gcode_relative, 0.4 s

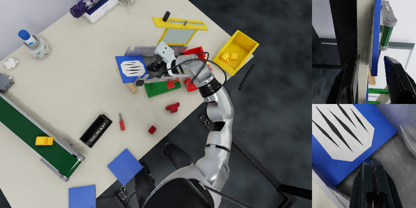R 403 -202 177, 68 54 -50, 49 -84 -24, 0. L 119 280 1, 100 0 0, 0 1 100, 29. Camera 136 -33 823, 21 -16 -96, -60 -80 0

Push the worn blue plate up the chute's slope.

T2 G91 G1 X-39.5 Y5.4 Z4.7 A2.8 B0.1 C-1.9 S29.8
